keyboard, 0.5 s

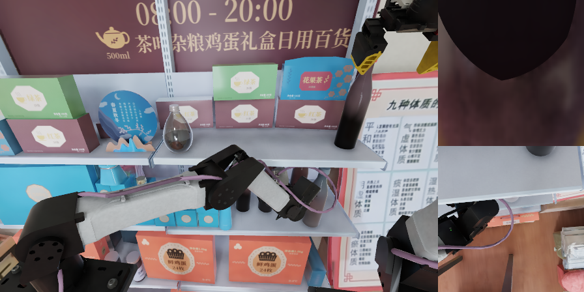R 317 53 391, 7 89 45, 99 0 -14, 94. L 177 503 603, -20 27 94, 98 4 19, 60. Camera 311, -1 47 88, 100 3 0

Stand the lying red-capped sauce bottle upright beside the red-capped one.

L> r2 w1 x41
